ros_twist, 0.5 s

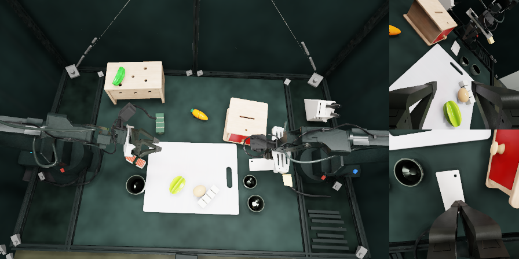R 14 -262 83, 0 23 -97, 100 -7 -2, 0. L 15 122 172, 1 -92 -39, -69 -29 66, 49. Camera -212 0 860, 38 0 -92, 3 -100 1

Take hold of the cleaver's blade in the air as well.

right_twist: {linear: {x: 0.017, y: -0.123, z: -0.066}, angular: {x: -0.06, y: -0.05, z: 0.27}}
right_gripper: {position: 0.034}
left_twist: {linear: {x: 0.000, y: 0.000, z: 0.001}, angular: {x: 0.00, y: -0.01, z: 0.00}}
left_gripper: {position: 0.048}
